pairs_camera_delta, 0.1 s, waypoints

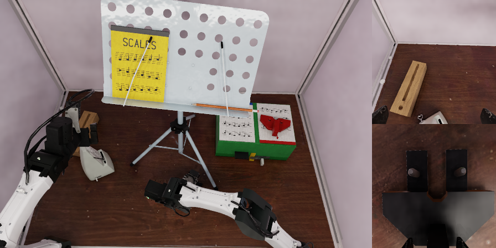R -14 285 1091, 13 23 96, 88 43 -22, 43. L -360 6 980, -1 -43 90, 100 1 2, 95. Camera 1113, 1 -53 -85

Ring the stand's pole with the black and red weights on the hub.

R: position x=+12 y=-1 z=-1 rotation rx=+0.9 ry=+2.4 rz=-0.1 grip=+1 | L: position x=+0 y=+0 z=+0
